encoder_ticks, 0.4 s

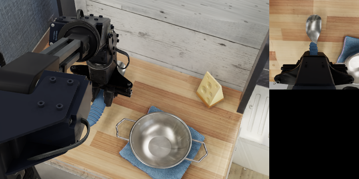R joints 13 13 23 1 54 8, 297 70 46, -3 0 -100, 5 -100 0, 18. Camera -9 -116 593, 51 22 -83, 39 -92 0
2198,2196,2308,2060,2666,2136,18

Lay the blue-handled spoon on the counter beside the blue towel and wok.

2200,2187,2304,2054,2667,2141,0
